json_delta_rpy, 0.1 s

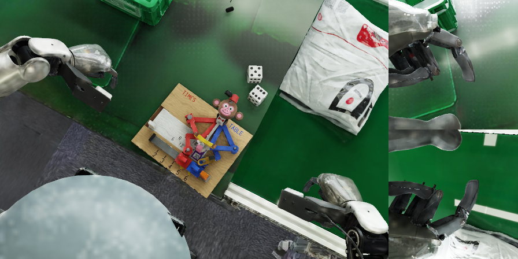R 366 -288 143, -26 17 -95, 90 40 -17, 37, tips 93 96 104, 39 148 135, 15 103 70, -4 109 76, -20 104 68. L 373 297 161, -25 -20 -95, -89 42 15, 38, tips 96 -103 97, 41 -149 134, 15 -102 70, -3 -112 70, -17 -107 70. Camera 141 -94 1157, 24 13 -96, 47 -88 0

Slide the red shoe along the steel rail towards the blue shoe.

{"right": {"grip": 0.45}, "left": {"position": {"x": 0.8, "y": 2.4, "z": 0.6}, "grip": 0.48}}
